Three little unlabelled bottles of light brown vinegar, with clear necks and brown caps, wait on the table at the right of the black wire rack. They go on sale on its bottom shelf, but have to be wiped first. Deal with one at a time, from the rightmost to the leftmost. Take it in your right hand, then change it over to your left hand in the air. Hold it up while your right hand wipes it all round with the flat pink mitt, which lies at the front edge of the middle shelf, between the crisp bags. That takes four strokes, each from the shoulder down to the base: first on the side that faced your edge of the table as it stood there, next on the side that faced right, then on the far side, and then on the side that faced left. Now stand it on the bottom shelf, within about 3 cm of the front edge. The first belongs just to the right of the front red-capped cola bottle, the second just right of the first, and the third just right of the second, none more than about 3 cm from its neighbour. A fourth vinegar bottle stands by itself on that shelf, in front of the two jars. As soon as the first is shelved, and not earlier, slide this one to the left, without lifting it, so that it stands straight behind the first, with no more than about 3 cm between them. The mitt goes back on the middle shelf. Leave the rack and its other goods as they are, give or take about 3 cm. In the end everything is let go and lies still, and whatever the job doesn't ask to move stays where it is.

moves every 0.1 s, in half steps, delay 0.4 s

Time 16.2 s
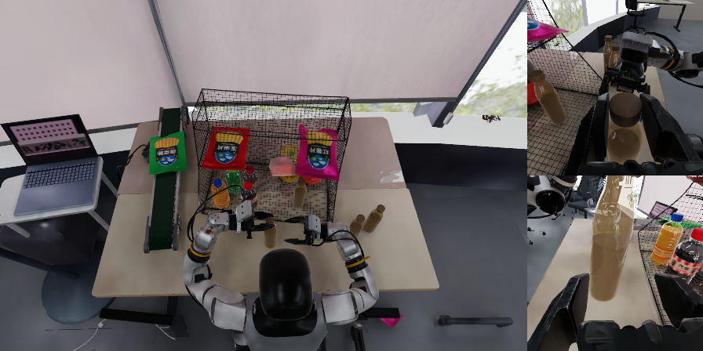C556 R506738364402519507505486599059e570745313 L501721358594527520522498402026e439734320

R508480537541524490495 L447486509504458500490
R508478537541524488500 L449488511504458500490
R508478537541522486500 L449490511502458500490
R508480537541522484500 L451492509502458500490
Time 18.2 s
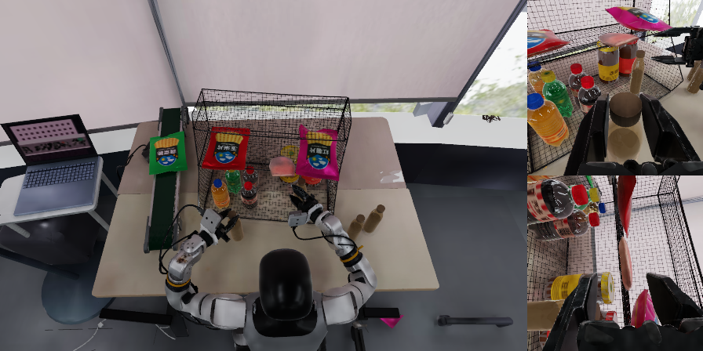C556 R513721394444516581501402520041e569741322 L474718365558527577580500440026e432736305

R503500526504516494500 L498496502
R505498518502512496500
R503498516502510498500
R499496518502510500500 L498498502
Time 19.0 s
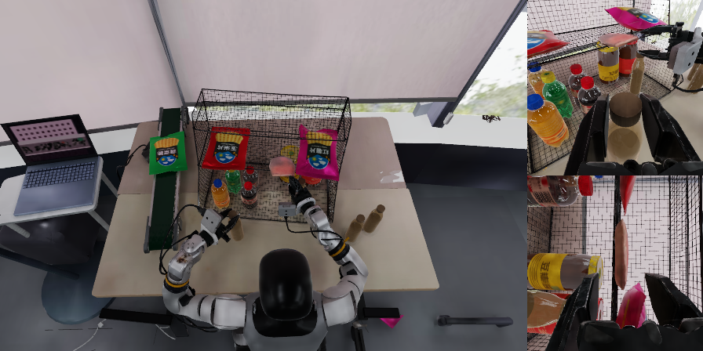C556 R511721402459515590496401515041e563740328 L474718366558526577580500440026e430734303

R502492506 L500496500
R502492504
R502492504
R502492504
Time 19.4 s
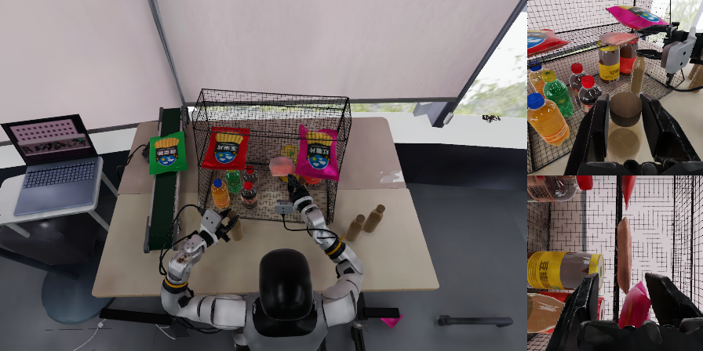C556 R511722404463516592497401515041e561740329 L474718366558526577580500440026e430734302

R502492504
R502492504
R502492504
R502492504
R502492502
R502494502
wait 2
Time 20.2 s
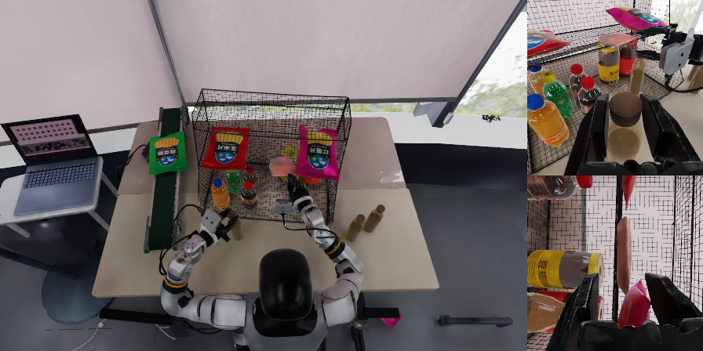C556 R511722404464515592496401515041e560740329 L474718366558526577580500440026e430734302

hold
R498500506
R493502512
R493502518
R491504518
R491504516
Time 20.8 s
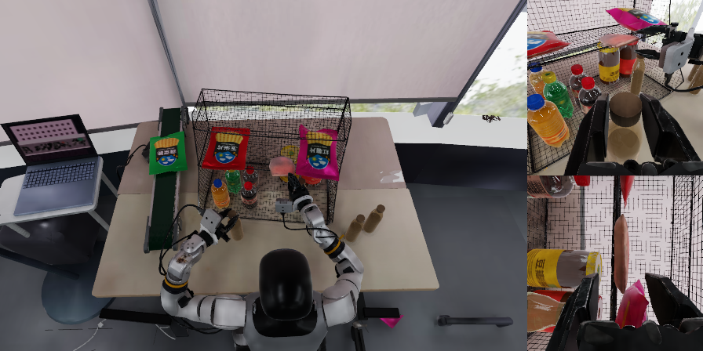C556 R511721405464515592496401515041e560740330 L474718366558526578580500440026e430734302

R489504513
R491504512
R491504510
R494504506
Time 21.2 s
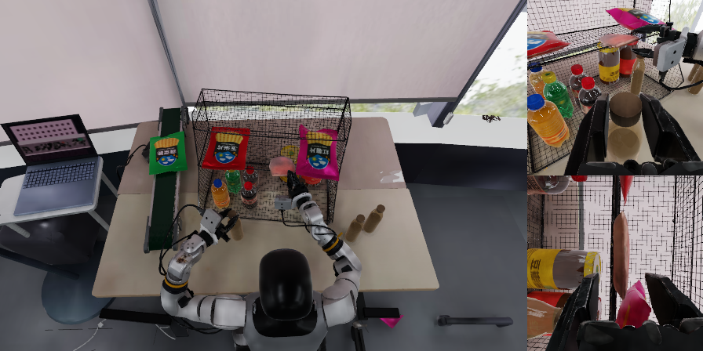C556 R511721408466514593496401514041e558739331 L474718366558526578580500440026e430734302

R494502502
R494502498
R494500498
R494500498500496502460
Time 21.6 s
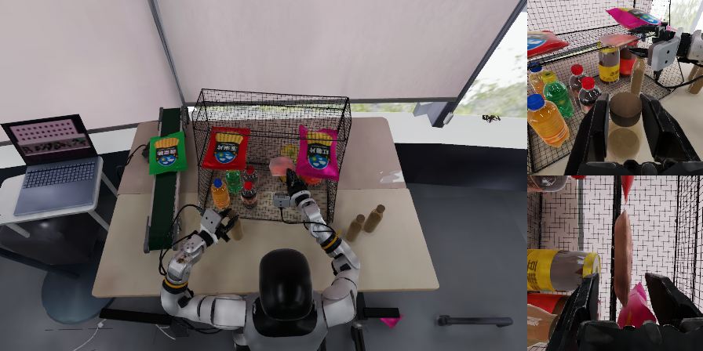C556 R510722410466515593496401514041e558739332 L474718366558526578580500440026e430734302

R494500498500496502460
R494500498500498502474
R498502500498498502490
R498500498498498502490
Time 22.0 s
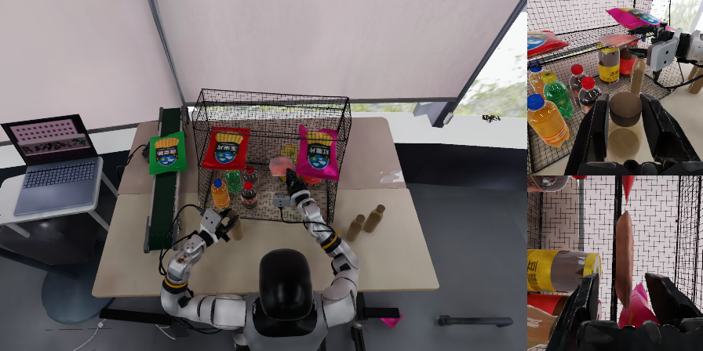C556 R510722410466515593496401514026e557739332 L474718366558526578580500440026e430734302

R498500498500498502490
hold
hold
hold
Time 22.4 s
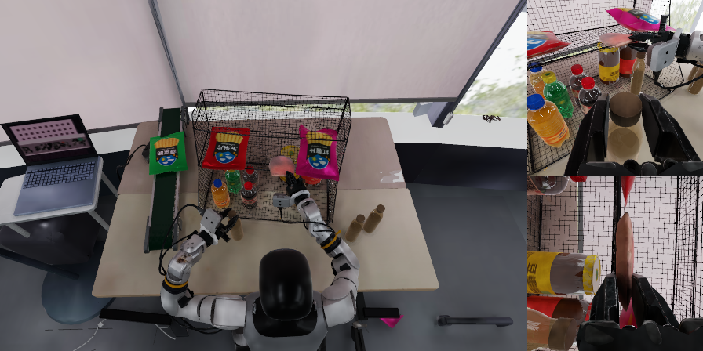C556 R510722410465514593496401514011e557739332 L474718366558526578580500440026e430734302

hold
hold
hold
hold
hold
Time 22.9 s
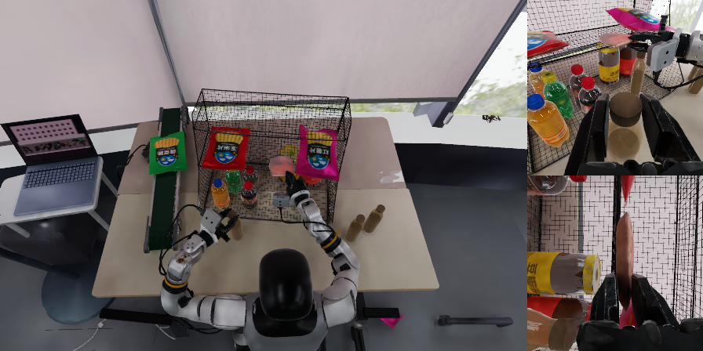C556 R510722410465514592497401514011e557739332 L474718366558526578580500440026e430734302

R498494500
R494486500
R489476485
R484468471
R483472447
R486482431
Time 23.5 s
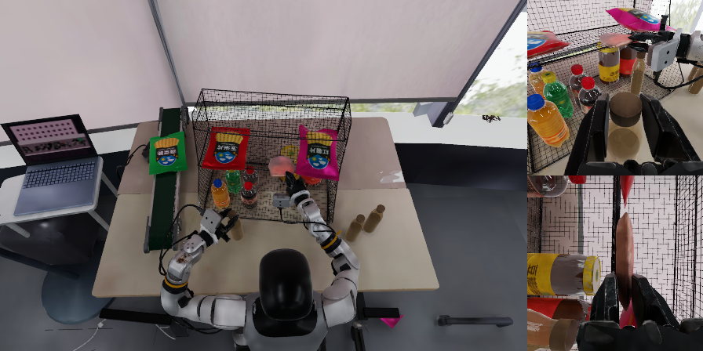C556 R509721410464514592497401514011e557739332 L474718366558526578580500440026e430734302

R494494430497496512490
R504504436491492526490
R511506447488488535490 L508500500
R511508455484486539490 L514498501
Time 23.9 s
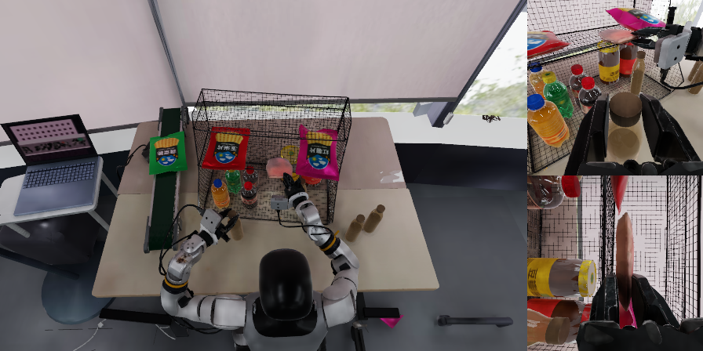C556 R507717402463514592497401514011e558740331 L474718366558526578580500440026e430734302

R510506461486484541490 L530500502
R508506462484484541490 L542502498498500500490
R510510465482482541490 L554502499
R508508466482482539490 L558504497
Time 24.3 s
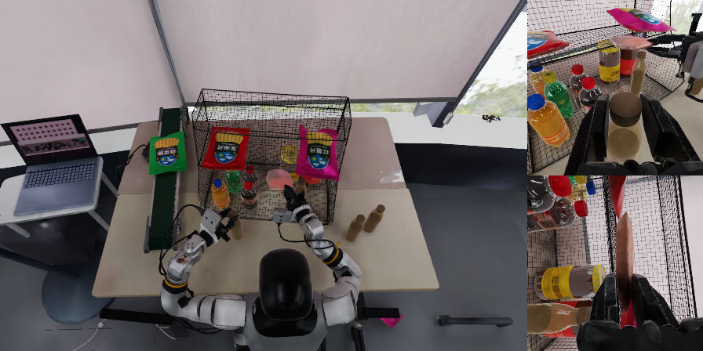C556 R509719392456514589514403522010e559745324 L474717366557525578581500442026e430734303

R508510466480482539490 L564506498498502500490
R508510466480482537490 L564502498498500498490
R508514466478480537490 L564502498498498498490
R508514466476480537490 L564502498
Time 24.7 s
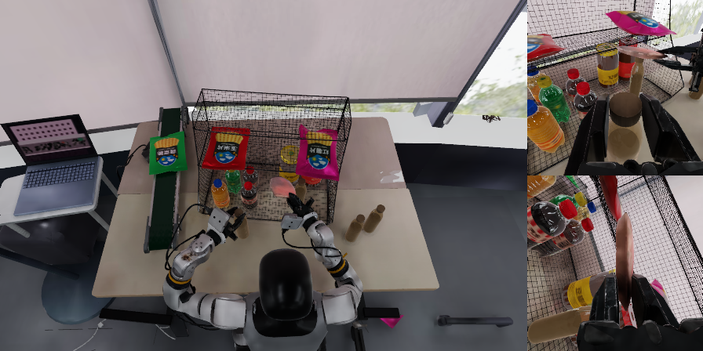C556 R512721386444511582536414536010e561750316 L483717367555526579582501443026e431733308

R506516466474478537490 L564504500498500500490e512480539
R506514464474478535490 L562504500498500502490e516478543
R504516466474480533490 L558506501498498502490
R504516470474482529490 L552506499
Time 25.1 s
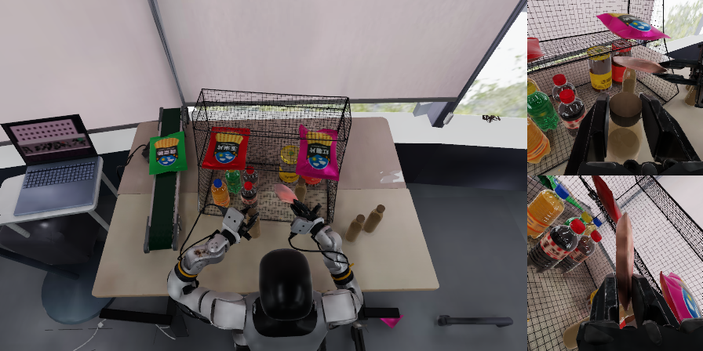C556 R515723381435508576550429550010e560753308 L493716367555525580583500444026e433730315

R499514474479484523490 L540506498
R499512476481484519490 L532506498500498502490
R499514480481486517490 L528502500
R499514482483488515490 L526500499e513490519
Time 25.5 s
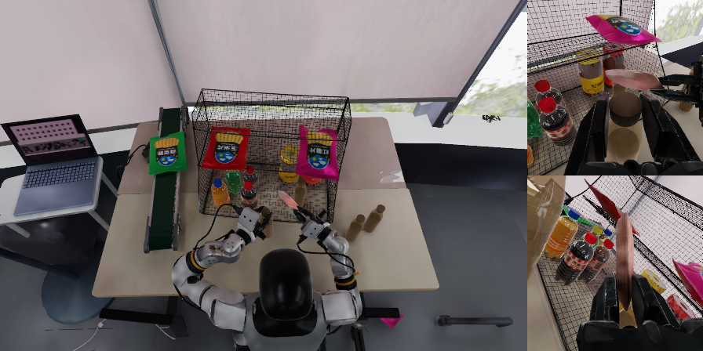C556 R517725377428505569556445562010e560755304 L502716367554526580583499444026e436728321

R499516484483488513490 L520498499e509488515
R497516486485490511490 L514496501
R497516486485490509490 L518494499
R495516486485490509490 L520494501
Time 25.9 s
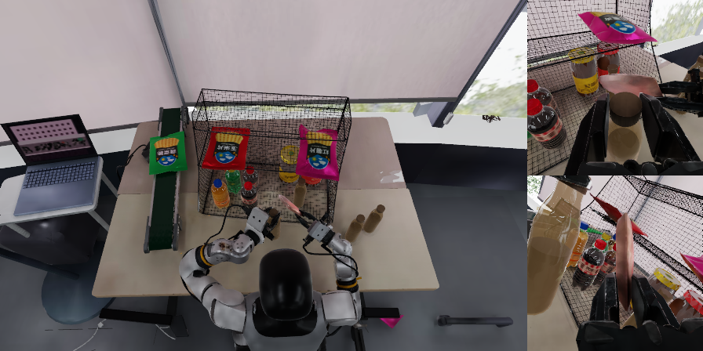C556 R518726374424503564557456570010e559756302 L507717367553527580583499445026e440728325

R495514488487492509490 L516494501
R494512492490494505490 L510496503
R492512494492494504490 L504494502
R492512494494494502490 L504492500
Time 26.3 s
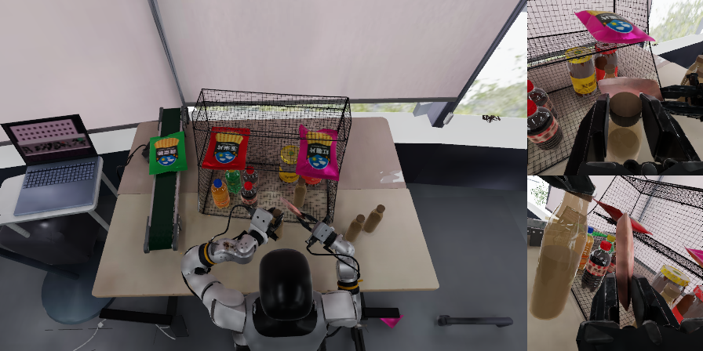C556 R519727372421502561557464574010e559756300 L509717367553527580583499445026e441727327

R492510494496496502490 L504492500
R492510494 L504492500
R490508493496496500490 L504492500
R490508495 L504492500
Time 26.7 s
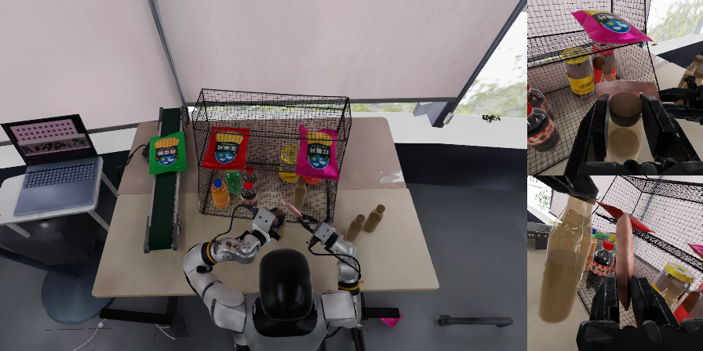C556 R519727372420502561557467575010e559756300 L510718367553528580584499445026e442727328

R490508495 L504492500
R490508495 L504494500
R490508495 L504494500
R490508495 L504494500
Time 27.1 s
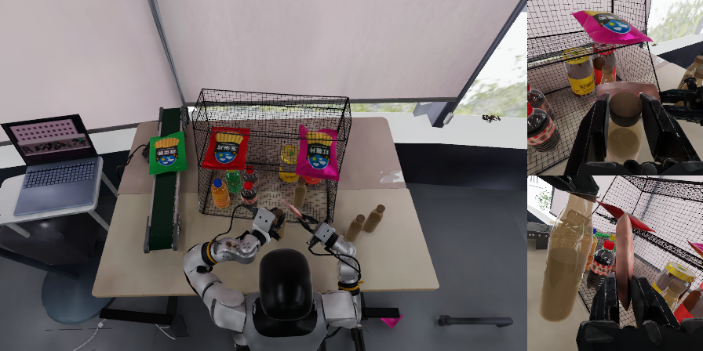C556 R519728372421502561557467576010e559756300 L510717367553528580584499445026e442727328

R492506496 L504494500
R496506496 L504494500
R498504498 L502494500
R498504498 L502494500
L502494500
L502496500
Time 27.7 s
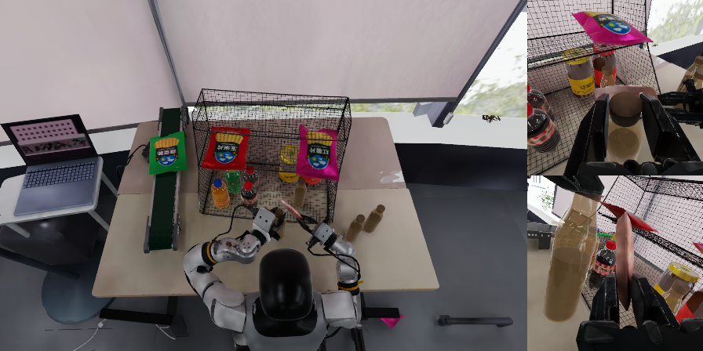C556 R519728372420503560556468576010e559756300 L510717367553527580584499445026e442727328

L502496500
L502496500
L502496500
L502496500
L502496500
L502496500
R494500494 L502496500
R491502487
R480502473
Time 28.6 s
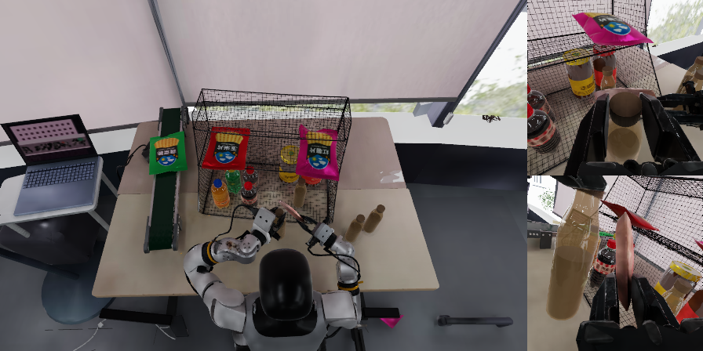C556 R518729371420503559555468577010e559756299 L510717367553527581584500445026e443727328

R472504464
R468506462
R468506464
R472514470498494500490 L502496500
R473520474496488502490 L500494500
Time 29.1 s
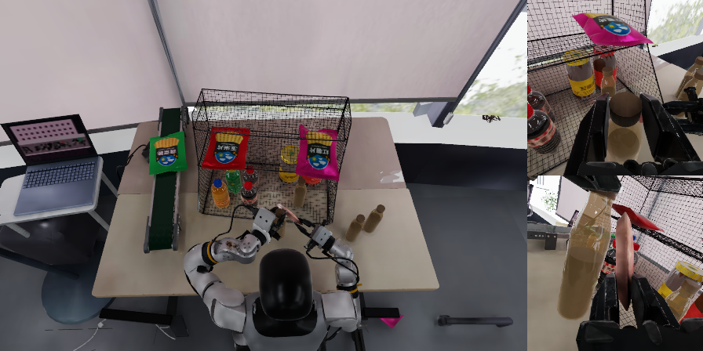C556 R516730368420503559556469577010e558757296 L510717367553527581584500445026e443727328

R475542477487486511490 L500492500
R473566474477486519490 L500490500
R473586474475486517490 L502490502502498494490
R473588476481486511490 L504490500502498494490
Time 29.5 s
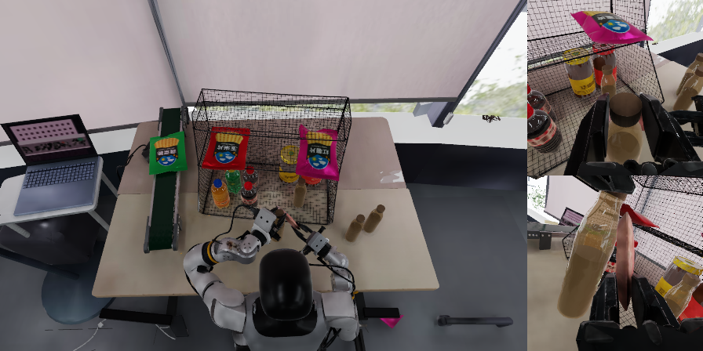C556 R515732366424501565562471573010e555757289 L510718367553528580583502445026e443727328

R477582481492488506490 L502490500e494488500
R481578483498490502490 L502494498e490486497
R487578489498492500490 L502494496
R494576494498494500490 L506496492
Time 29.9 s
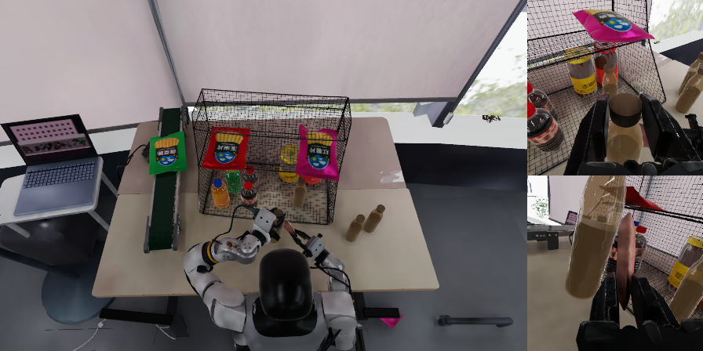C556 R514745364422502563562486577011e552757284 L510718367551527581584501446026e442726328

R517544511500492500490 L503498480500506498490
R538510528502492498490 L502500470500510500490
R538474528504486498490 L502502462500526500490
R523456517506480498490 L502502464500538500490
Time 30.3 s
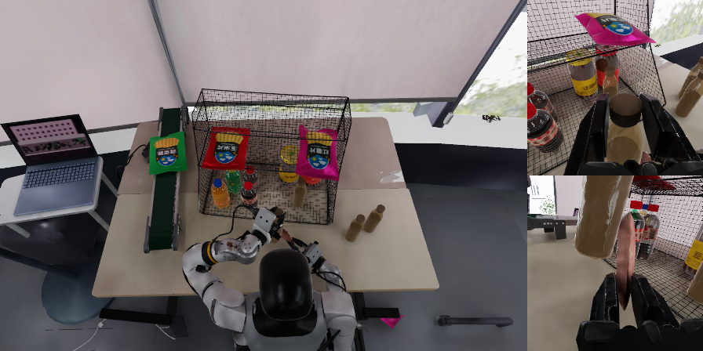C556 R513758363420502560560489579011e552757283 L510717367551526582585500447026e441725328

R504448502506474498490 L500502468500544502490
R494442498508472498490 L502496470500546500490e466496460
R490440493508472498490 L499496474500544500490e472498464
R490440493508472498490 L497500476500544500490
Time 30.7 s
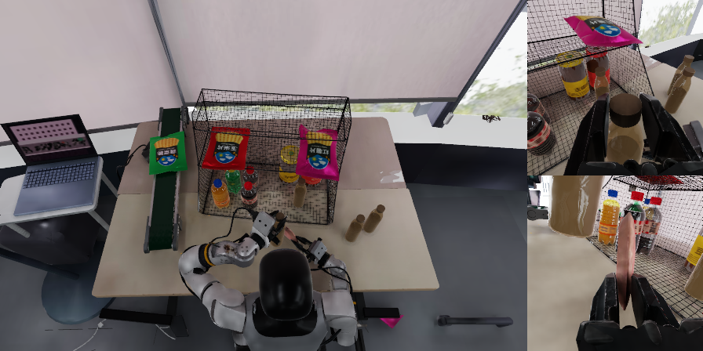C556 R517758366415503552551485585011e556757289 L511717361562526574577500436026e438725325

R488440491508472498490 L499500474500546498490
R488442493510472499490 L493500478500544500490
R488442493510472501490 L493500478498544500490
R488442491510470501490 L493500476498544500490
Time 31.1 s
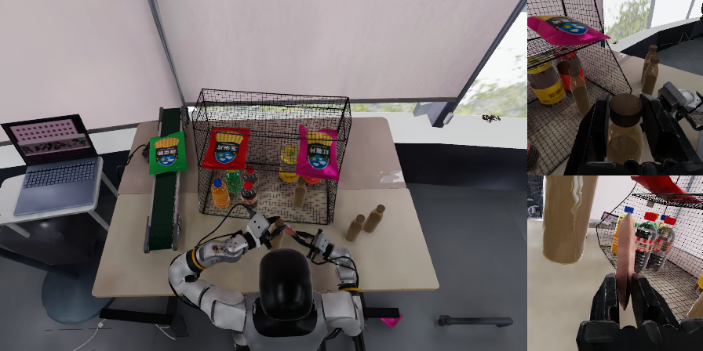C556 R514747365406503534533479592011e561755297 L512717354582526550552500415026e433725319

R489444487508470500490 L493502474498544500490
R489444485508472498490 L493502474498544500490
R488454469506478500490 L495502478498538498490
R489462453504482500490 L497502484496530498490
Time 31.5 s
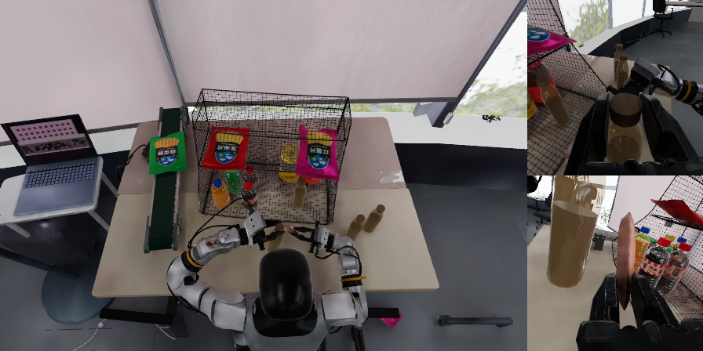C556 R511738363402502519517473595010e564753304 L511716349592526529530500405026e433726318

R491476443504490500490e524494473 L499502488496516498490
R495486444e524496461 L498500492498508500490
R496496460502498502490 L500500496
R494502470500494502490
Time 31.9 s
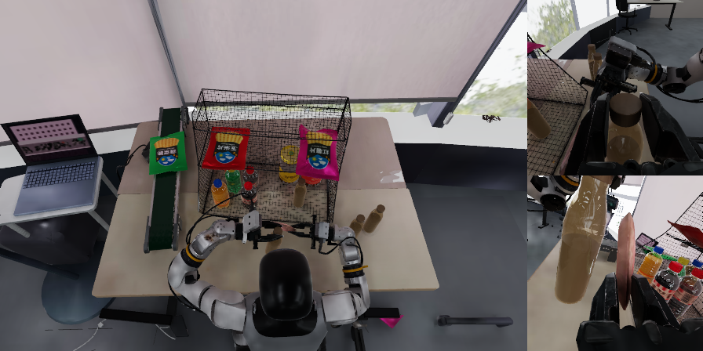C556 R509730358400503504503470595010e566751308 L510716345596526507508501400026e433726319

R495524478492490502490 L500498508
R495544478484490503490 L500496508
R495568478478490501490 L497494510500494496490
R495582478476490497490 L499490510502494494490
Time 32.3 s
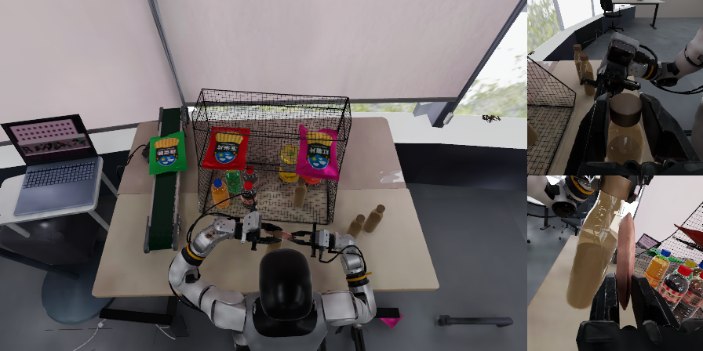C556 R509731353400502507506472596010e568751302 L510717342596526501501499400026e434726319

R495588480484490495490 L499488510502494494490
R495590482492490496490 L499488510504494494490
R497588484496492496490e490506493 L497488510504494494490
R497588484498494496490e494504500 L498488508504496496490
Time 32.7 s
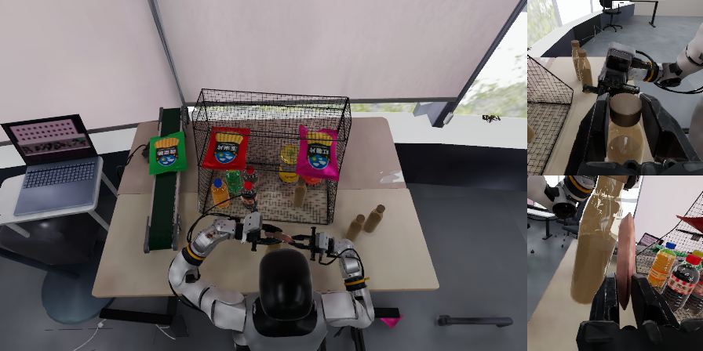C556 R509739352400499507507484598011e566752299 L510718342596528500501497400026e434726319

R500572504498494496490 L498490500502496496490
R501552524 L498492494
R518524541496498498490 L500492494502492496490
R537504548494506498490 L502494492500490496490
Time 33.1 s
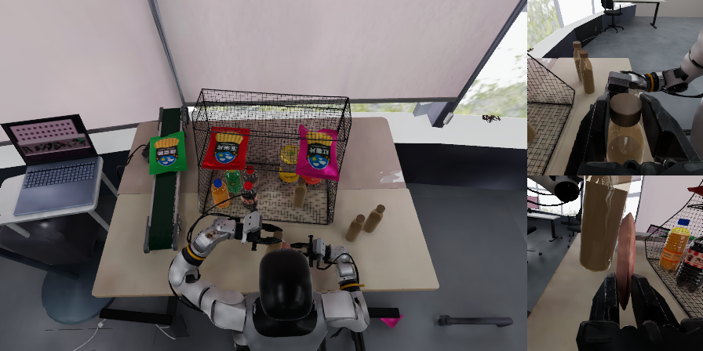C556 R509756351400500505505489599011e563754299 L510718343596527501502498400026e434726319

R560482537490514501490e539476514 L504498504498484498490
R573470526488518503490e552470495 L503500518496478500490
R574464510486518505490 L505500526496474500490
R568458504486518507490 L504500528496474498490
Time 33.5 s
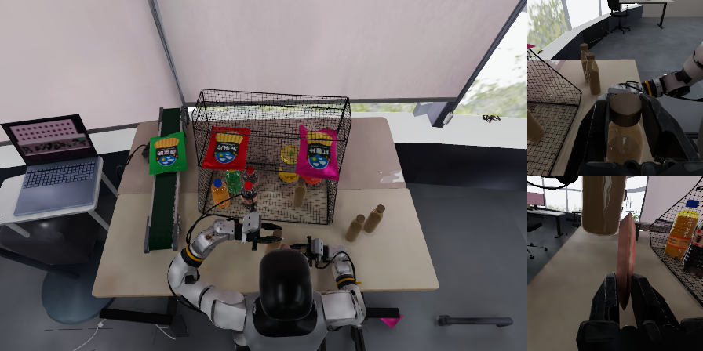C556 R510761356400502502502490600011e564753302 L510716344596526508508501400026e433726318

R568450496486522507490 L506500532496470498490
R565444486486524507490 L506500538498466498490
R540438468485526509490 L508502543498462500490
R520434459485528509490 L507504544496462500490
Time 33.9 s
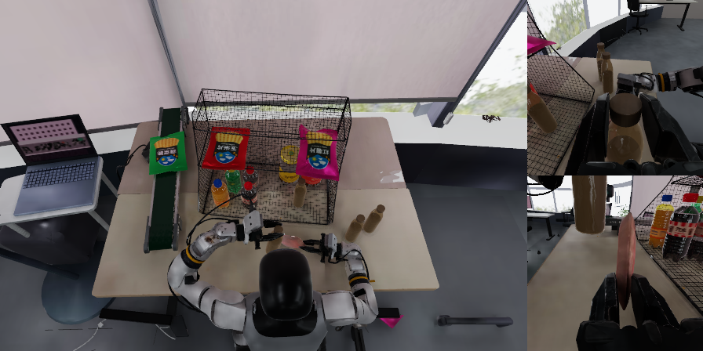C556 R525757358401503513513501599011e572748298 L511717350593526525526501403026e434726319

R488436457487528509490 L507504544496462500490
R468436462490526507490 L506506542496462500490
R447438481492524508490e507468452 L506508540496464500490
R438444496490522507490e505478476 L506508538496464500490
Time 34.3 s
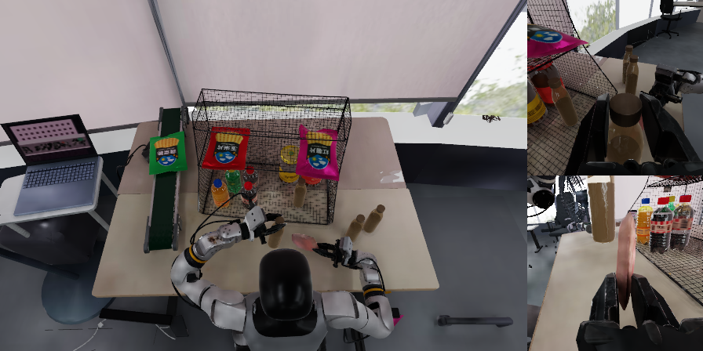C556 R532751352404502526526514595010e577742288 L512716359586525545546502411026e436726321

R433452514488520507490 L504504536496468500490
R433462524486518507490 L502504534496470500490
R438470535488516505490 L500504530498472500490
R446480533488514505490 L501506526498476498490
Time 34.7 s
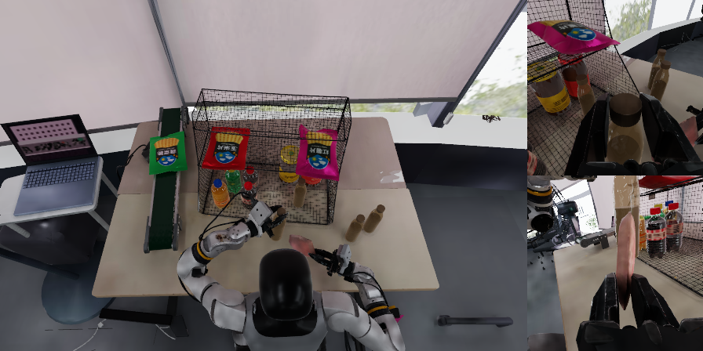C556 R525742348409500541540522589011e579738278 L513716367573526563565502424026e440727326

R462490526488510503490 L501504516498484500490
R471492522490508501490 L501502514498488500490
R475494521492508502490 L499500512500488500490
R477492521494508502490 L501502510498490498490e518510507
